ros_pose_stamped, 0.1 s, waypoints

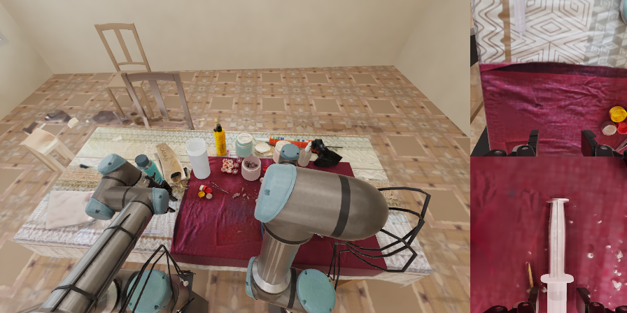R 473 -229 18, 8 0 -100, -2 100 0, 42. L 307 254 157, 0 -41 -91, 100 0 -1, 46. Camera -78 -31 929, 64 3 -77, 1 -100 -3
right_pose: {position: {x: 0.4726, y: -0.2294, z: 0.0184}, orientation: {x: -0.011, y: 0.999, z: -0.002, w: 0.041}}
right_gripper: {position: 0.0417}
left_pose: {position: {x: 0.3073, y: 0.2544, z: 0.1572}, orientation: {x: 0.691, y: 0.692, z: -0.150, w: 0.146}}
left_gripper: {position: 0.0462}

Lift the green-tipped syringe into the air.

right_pose: {position: {x: 0.4731, y: -0.2291, z: 0.0152}, orientation: {x: -0.013, y: 0.999, z: 0.000, w: 0.040}}
right_gripper: {position: 0.0419}
left_pose: {position: {x: 0.3422, y: 0.1539, z: 0.2092}, orientation: {x: 0.690, y: 0.693, z: -0.150, w: 0.149}}
left_gripper: {position: 0.0458}
